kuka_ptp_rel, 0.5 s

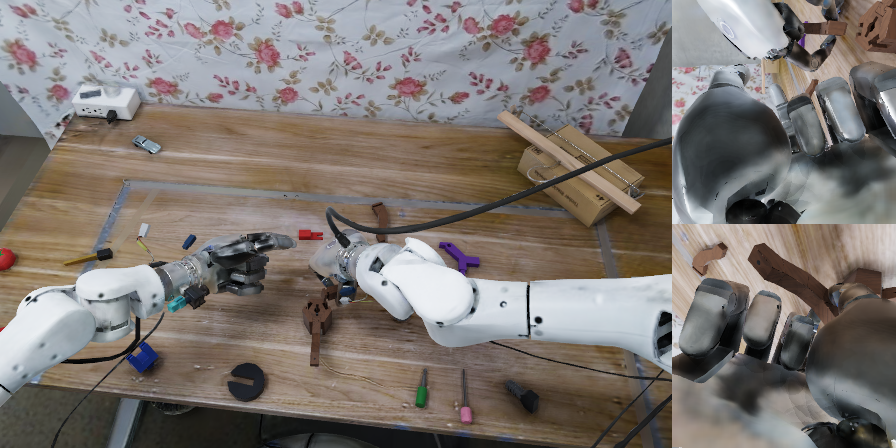R joints 18 -47 -108 -122 -28 -37 28, 487 -4 82, -8 13 -99, -90 -44 1, 12, tips 34 -148 240, 32 -169 240, 29 -143 144, 51 -138 138, 63 -148 117. L joints 53 55 23 -112 -67 29 -2, 515 70 186, 5 -100 8, 57 -3 -82, 29, tips -43 150 229, -42 188 229, -14 157 133, 6 159 130, 23 168 117. Camera 36 -36 891, 60 4 -80, 6 -100 0

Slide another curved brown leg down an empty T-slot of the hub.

R: PTP_REL {A1 2.52, A2 3.79, A3 -4.69, A4 1.33, A5 -6.10, A6 -0.06, A7 3.02}
R: GRIP(0.0)
L: GRIP(31.5)
